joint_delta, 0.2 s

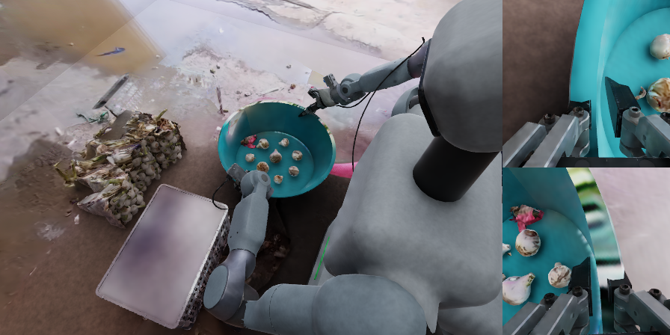R joints -109 14 31 76 97 -10 -17, 341 -615 175, 59 8 -80, -26 -92 -28, 11. L joints 21 -80 56 -78 -98 12 -48, 458 -178 140, 44 -37 -82, -24 -93 28, 14. Camera 168 295 1145, 23 -47 -85, -90 -44 0

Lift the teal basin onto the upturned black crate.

R478487525511515501507489 L484499486473487509473486
